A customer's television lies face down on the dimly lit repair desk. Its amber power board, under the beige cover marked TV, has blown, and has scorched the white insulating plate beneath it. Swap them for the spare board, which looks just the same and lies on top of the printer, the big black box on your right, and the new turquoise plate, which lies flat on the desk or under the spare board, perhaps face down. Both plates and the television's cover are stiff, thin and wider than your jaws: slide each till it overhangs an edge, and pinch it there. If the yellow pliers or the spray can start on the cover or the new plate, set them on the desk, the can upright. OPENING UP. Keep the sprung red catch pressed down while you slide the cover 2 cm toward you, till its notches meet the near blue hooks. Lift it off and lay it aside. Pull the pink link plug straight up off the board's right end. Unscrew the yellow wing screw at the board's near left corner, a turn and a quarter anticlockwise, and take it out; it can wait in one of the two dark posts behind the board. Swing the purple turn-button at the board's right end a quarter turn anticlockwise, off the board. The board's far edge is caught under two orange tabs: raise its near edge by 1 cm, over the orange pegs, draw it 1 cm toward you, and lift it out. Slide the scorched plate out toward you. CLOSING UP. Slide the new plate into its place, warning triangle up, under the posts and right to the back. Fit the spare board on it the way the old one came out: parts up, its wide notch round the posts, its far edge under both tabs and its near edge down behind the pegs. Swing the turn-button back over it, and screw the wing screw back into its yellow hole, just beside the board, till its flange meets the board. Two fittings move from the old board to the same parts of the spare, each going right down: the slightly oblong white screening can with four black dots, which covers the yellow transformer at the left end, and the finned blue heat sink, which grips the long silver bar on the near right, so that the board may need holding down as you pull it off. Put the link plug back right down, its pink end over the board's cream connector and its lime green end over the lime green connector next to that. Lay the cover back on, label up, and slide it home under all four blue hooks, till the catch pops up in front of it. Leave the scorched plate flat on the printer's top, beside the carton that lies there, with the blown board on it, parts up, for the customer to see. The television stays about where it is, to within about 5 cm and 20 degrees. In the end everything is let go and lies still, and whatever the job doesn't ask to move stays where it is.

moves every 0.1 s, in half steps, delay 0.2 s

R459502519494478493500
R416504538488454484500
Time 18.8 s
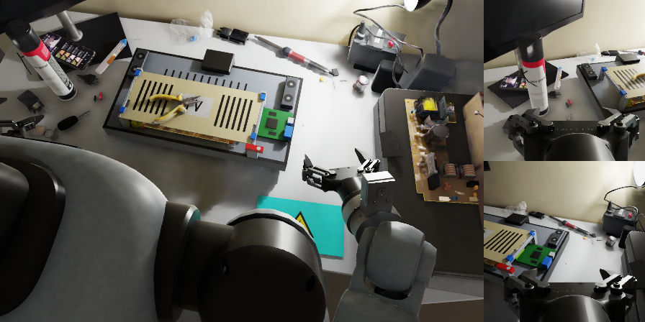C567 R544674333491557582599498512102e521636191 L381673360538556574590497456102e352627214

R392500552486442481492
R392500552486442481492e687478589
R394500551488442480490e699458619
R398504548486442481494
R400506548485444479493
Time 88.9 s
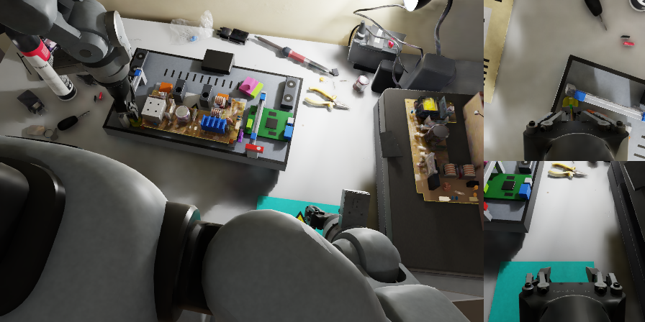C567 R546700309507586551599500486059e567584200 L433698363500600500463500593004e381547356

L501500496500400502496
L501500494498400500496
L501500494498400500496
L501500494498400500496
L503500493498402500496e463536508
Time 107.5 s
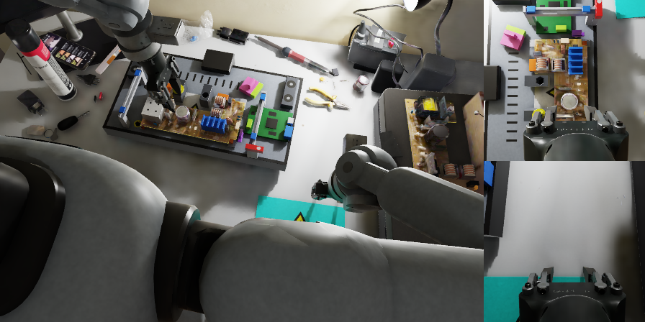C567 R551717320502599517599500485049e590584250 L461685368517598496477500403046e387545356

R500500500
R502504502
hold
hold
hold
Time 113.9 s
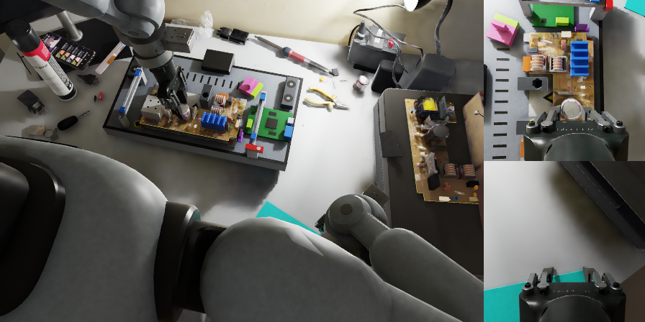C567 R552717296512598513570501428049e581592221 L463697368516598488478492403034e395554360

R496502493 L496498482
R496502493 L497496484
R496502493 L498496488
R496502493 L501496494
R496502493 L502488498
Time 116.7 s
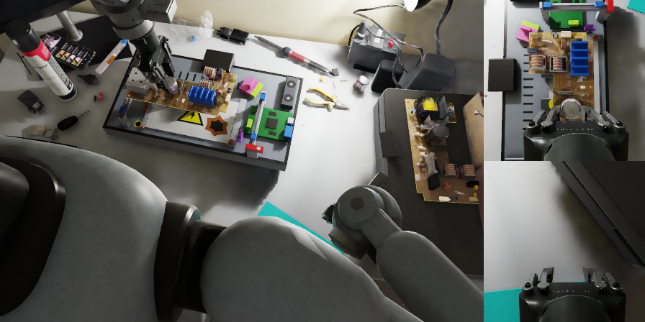C567 R555705302514597521577502437049e575592210 L456681381517598496477500403034e389541353

R505446534515484493500 L480500561
R507446533517484492500 L481498565
R504440540518480490500 L480500568e486528513
R505446532515484493500e486470483 L481502563e484530514
R505446534517484492500e489462488 L483498563
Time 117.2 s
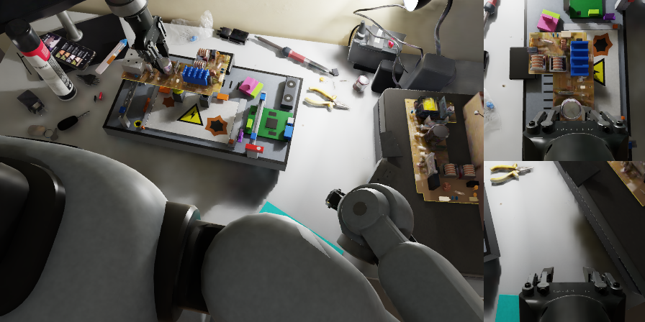C567 R556693310516592536586504450049e570588203 L452681394517598496477500403034e388544355

R510440537518480488500 L485498565
R507448531514484491500 L483498563
R507446533515484493500e485468487 L487502546e492524510
R508438537516480490500e485458489 L494504530e490524508
R508446529514484489500 L496504521
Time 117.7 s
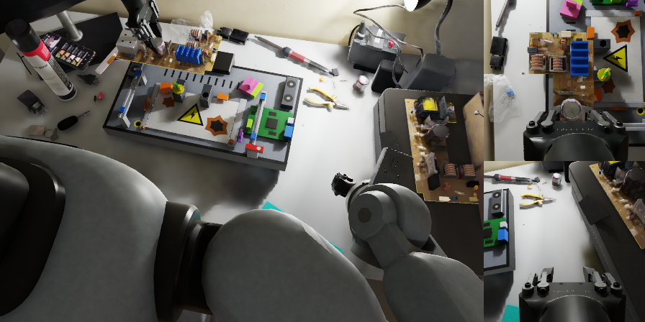C567 R557678320515584552594505466049e565581198 L448681408517598496477500403034e387550358

R514448530514484491500 L499502513
R518442537517480492500e483466489 L501504506
R524456526512488491500e492462500 L500504502
R542472516507490492500 L500524502
R555472519505488495500 L500544502e495538513
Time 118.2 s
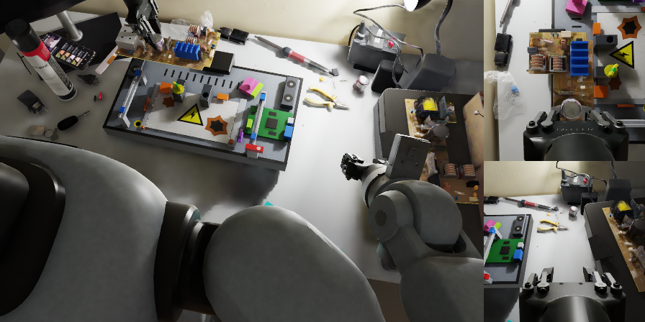C567 R560667327512577563598502479049e562575196 L447682410517598496478500402034e386554359

R558476514505494495500 L500540500e492536512
R559486508503496495500e504468511 L502532500
R569492506500496498500e510460520 L504530507
R580498503497496497500 L500540502
R581496505500496498500 L500524500
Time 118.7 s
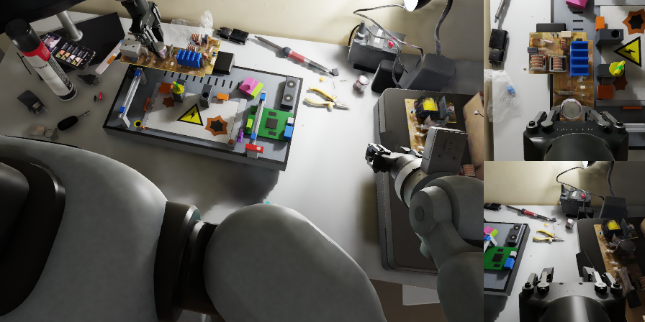C567 R572663330508575566599501487049e562570197 L447691410518598497478500402034e385559361

R580496503498496498500 L500508502
R580496503e518478527 L501500504e490508502
R554496505e513474524 Le490510502
R541500501498498498500
R535498503
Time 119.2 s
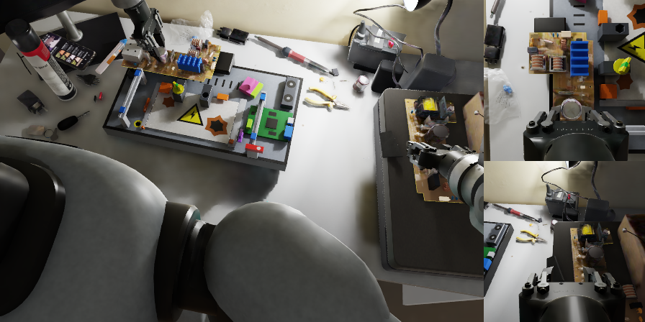C567 R589663331506576565600500490049e566567202 L447694410518598497478501403034e385563362

R540496504500498498500
R531496502
R525496503e507486515
R521496502e507482515
R515498501500498500500
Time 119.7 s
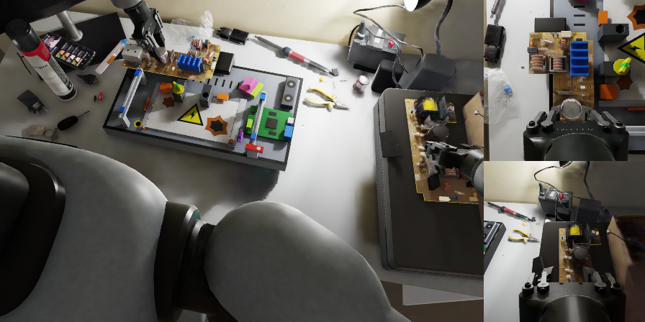C567 R597663331506576565600500491049e568565205 L447694410518598497478501402034e385563362

R513498503
R515498503
R513496503
R513496503 Le490508500
R507496503 Le490508500
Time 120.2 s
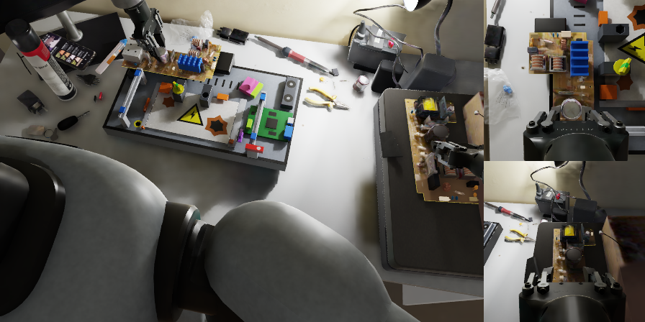C567 R600663331505576565600500492049e569564207 L447694410517598497478501403034e384563362

R502498502e501492506
Re501492506
hold
R502496502
R500496502
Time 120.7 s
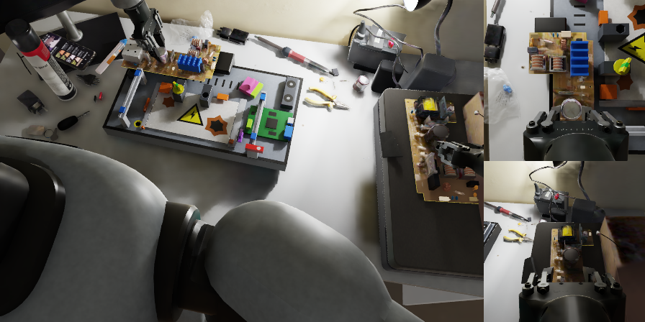C567 R600663331505576564600500492049e569563208 L447694410518598497478500402034e384564362

R500496502
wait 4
L500504500
L500510500
L500508500
L502508500
L502510502
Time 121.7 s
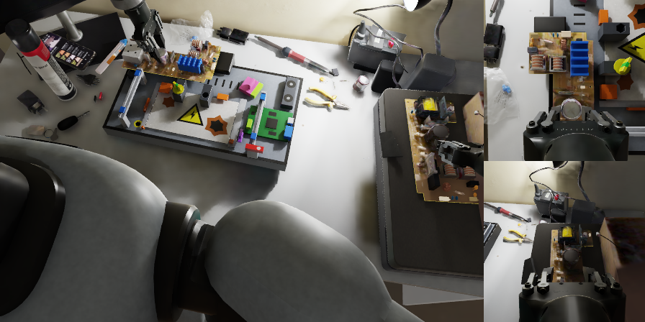C567 R600662332505576565600500492049e569563207 L447695410517598496478500402034e384565363

L502508502
L500500500
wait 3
R503518516498498500500 L500500500500500500514
R507536531 L500500500500500500512
R506542538 L500500500500500500511
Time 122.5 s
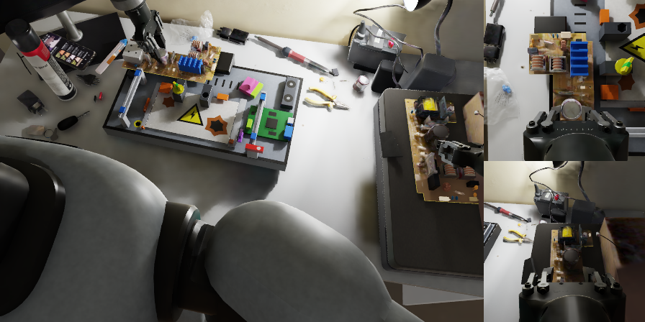C567 R601664334505576565600500493049e571564210 L447695410518598497478501402038e384565363

R506540529
R505534523
R502522512
R502518508
R502518510
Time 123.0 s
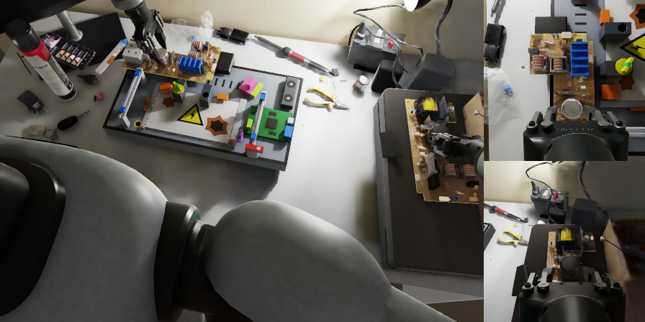C567 R602670340505576564600500493049e576568216 L447695410518598497478501402045e384565363

R500520510
R500516508
R501516506
R501514506
R501516506
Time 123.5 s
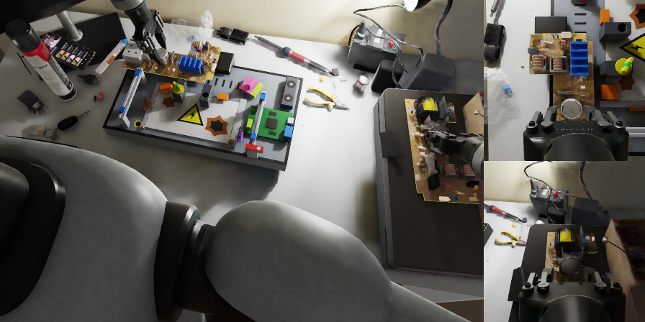C567 R602673343505576565600500493049e578570218 L447695410518598497478501402045e384565363

R501516506
R498512502
R500508500
R500506498
R500506498
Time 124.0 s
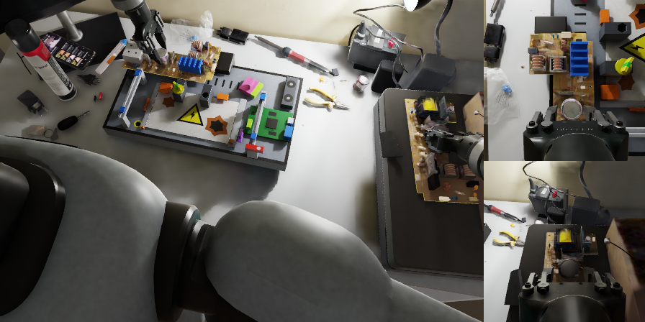C567 R603675344505576564600500493049e580571220 L447695410518598497478501402045e384565363

R498504498
R498504498
R498504498
R500504498
hold
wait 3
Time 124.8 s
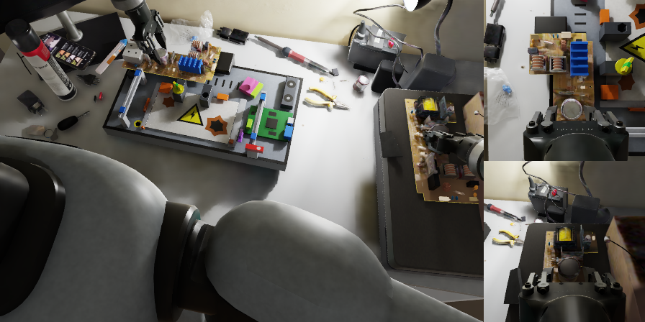C567 R603675344505577564600500493049e580571220 L447695410518598497478501402045e384564362

R498500500500498500460 L500480500
R498500500500498500460 L500460500
R502500500500500500462 L500448502
R502500500500500500467 L498448500
R502500500500500500467 L520468479500500500489
R502500500500500500467 L545486460500500500489
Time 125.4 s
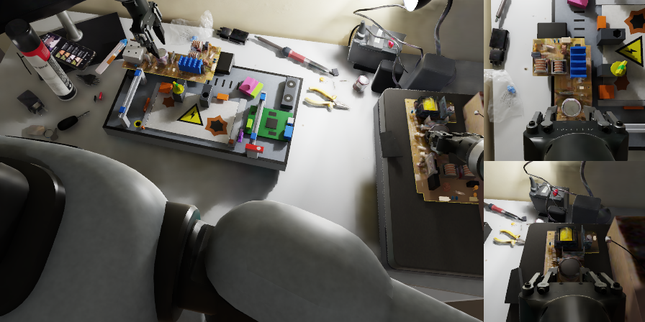C567 R603676344504577564600500494034e580571220 L448686410518598497478501402044e384560361

L541500461498502500492
L541498463498502500486
L545496462500500502488
L539496463500502502491
L539496463500502500486
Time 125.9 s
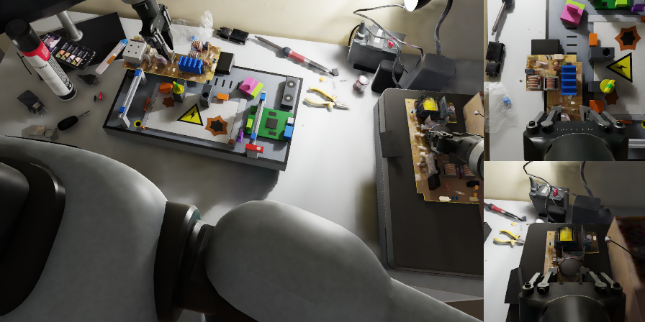C567 R603676344504577564600500494034e580571220 L458685401517599497478500402024e386558361

L545498460500498500488
L541496463500502500492
L539498461498502502486e536484496
L543498460500500502487e542484495
L538496467500502502494
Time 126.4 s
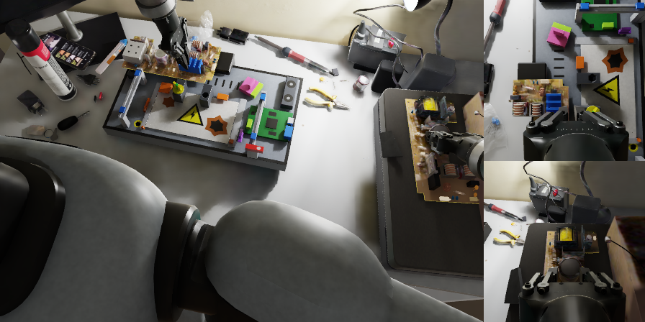C567 R603676344504577564600500494034e580571220 L469685392516599497479500402003e392557361

L511498485
hold
L498520500
L498542500
L498552498
